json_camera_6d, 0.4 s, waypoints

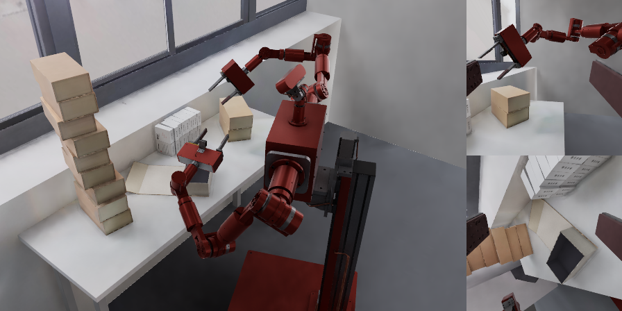R -75 -285 2192, -75 65 12, 58 55 61, 94. L -71 -84 1870, 45 -69 56, 89 26 -39, 94. Base. Head -12 41. Camera 1293, 0 -83 -56
{"right": {"position": [-0.075, -0.285, 2.192], "rotation": [-0.330, -0.527, 0.783, 0.575, 0.545, 0.610], "gripper": 0.094}, "left": {"position": [-0.071, -0.084, 1.870], "rotation": [-0.126, -0.672, -0.729, 0.885, 0.256, -0.388], "gripper": 0.094}, "base": [0.000, 0.000, 0.000], "head": [-0.209, 0.719]}

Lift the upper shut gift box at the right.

{"right": {"position": [-0.075, -0.285, 2.192], "rotation": [-0.330, -0.527, 0.783, 0.575, 0.546, 0.609], "gripper": 0.094}, "left": {"position": [-0.071, -0.084, 1.870], "rotation": [-0.127, -0.673, -0.729, 0.885, 0.256, -0.389], "gripper": 0.094}, "base": [0.020, 0.005, 0.004], "head": [-0.207, 0.717]}
